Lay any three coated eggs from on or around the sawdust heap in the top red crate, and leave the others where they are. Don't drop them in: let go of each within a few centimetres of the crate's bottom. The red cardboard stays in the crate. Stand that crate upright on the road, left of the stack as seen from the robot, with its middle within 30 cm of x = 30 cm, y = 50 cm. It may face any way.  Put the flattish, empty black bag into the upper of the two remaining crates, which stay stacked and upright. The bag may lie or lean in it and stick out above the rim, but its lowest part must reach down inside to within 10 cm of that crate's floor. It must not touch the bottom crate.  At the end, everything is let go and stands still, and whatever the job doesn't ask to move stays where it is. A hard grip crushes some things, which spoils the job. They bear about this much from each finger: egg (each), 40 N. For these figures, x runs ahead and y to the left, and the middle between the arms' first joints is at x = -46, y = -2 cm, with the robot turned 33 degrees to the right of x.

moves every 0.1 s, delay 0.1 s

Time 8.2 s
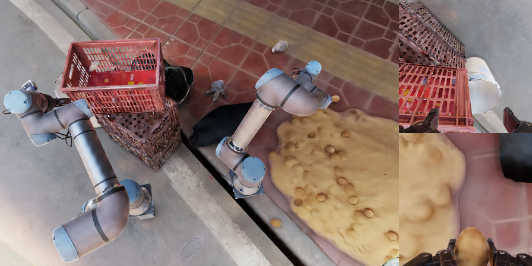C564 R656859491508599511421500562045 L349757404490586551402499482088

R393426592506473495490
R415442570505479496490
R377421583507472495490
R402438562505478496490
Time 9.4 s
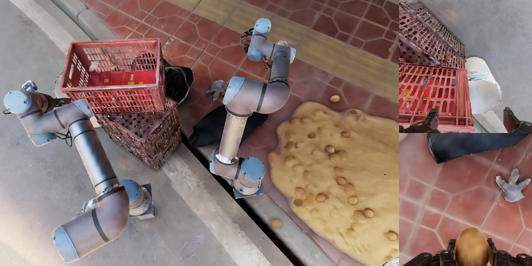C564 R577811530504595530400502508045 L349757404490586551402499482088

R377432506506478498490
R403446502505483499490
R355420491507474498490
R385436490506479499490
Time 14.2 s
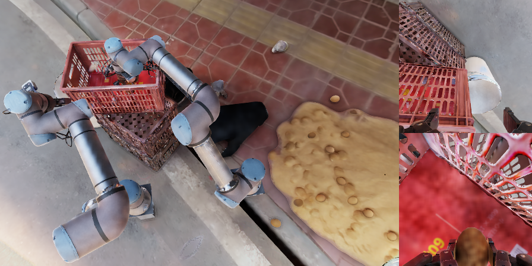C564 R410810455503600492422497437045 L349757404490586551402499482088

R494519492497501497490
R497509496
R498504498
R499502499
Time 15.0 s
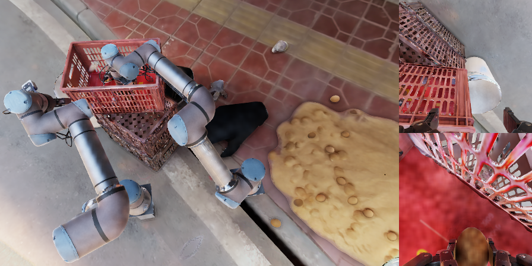C564 R409815453506599489422498438045 L349757404490586551402499482088

R500498500500500500527
R500499500500500500527
R500499500500500500525
R500500500500500500511
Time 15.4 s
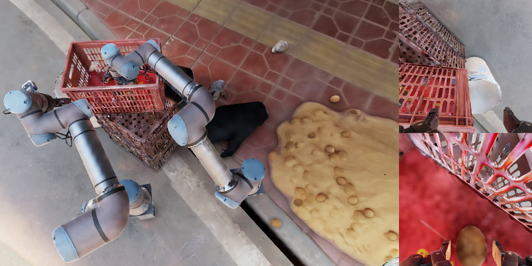C564 R409814453506599489422498438072 L349757404490586551402499482088

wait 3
R502494501501501501500
R508477503504502503500
R516452505508503507500
R528421506513505511500
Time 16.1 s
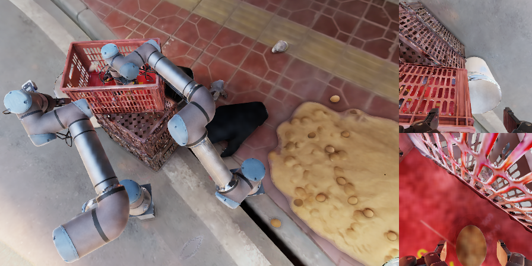C564 R410812453505599490421498438071 L349757404490586551402499482088

R541395505517507515500
R553375500521508518500
R545398499517507515500
R554392492520508516500
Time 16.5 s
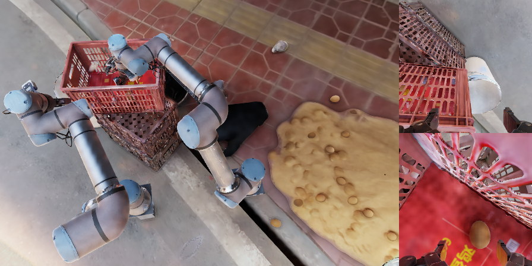C564 R419787455492600504419495442071 L349757404490586551402499482088

R561390485521508517500
R550413486517507513500
R557409480519507515500
R560413475519508515500
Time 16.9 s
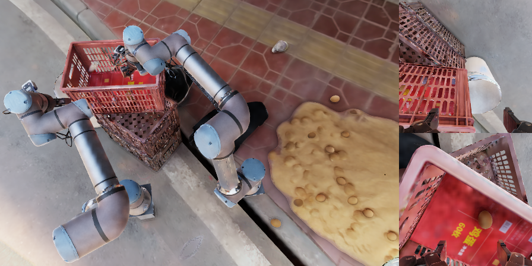C564 R432763453480596519416493446071 L349757404490586551402499482088

R562416471519508515500
R559425470518507514500
R547443474514506511500
R532462482510504507500
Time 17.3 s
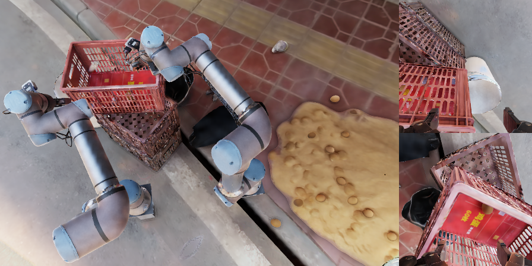C564 R446744447469589534414490450071 L349757404490586551402499482088

R519478489506502504500
R510488494503501502500
R506494497
R503497499
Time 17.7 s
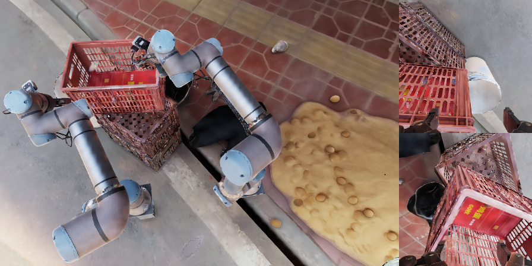C564 R450739444467586539413489451071 L349757404490586551402499482088

R502498500
hold
hold
hold
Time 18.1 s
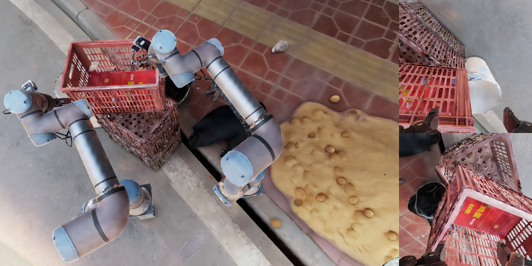C564 R451739444467586539413489451071 L349757404490586551402499482088

R502502503
R508507514499503500500
R518515530499507500500
R532525550497513499500
R548537571496518499500
R568548590494523499500
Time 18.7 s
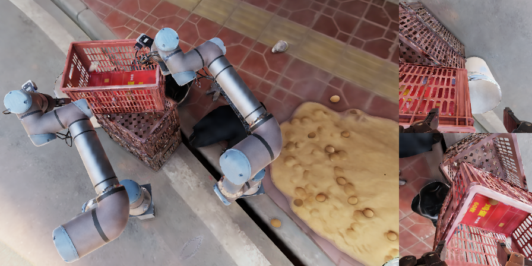C564 R456742452470586540410488457071 L349757404490586551402499482088

R558540574495519499500
R576548584494523499500
R596557592493527499500
R581548575494523500500
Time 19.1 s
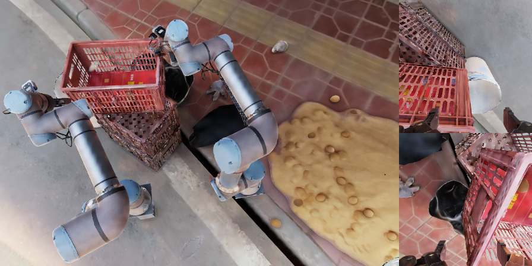C564 R471753473478588541404488475071 L349757404490586551402499482088

R607558584493528500500
R582545561495521500500
R612557570494527500500
R588545552495521500500
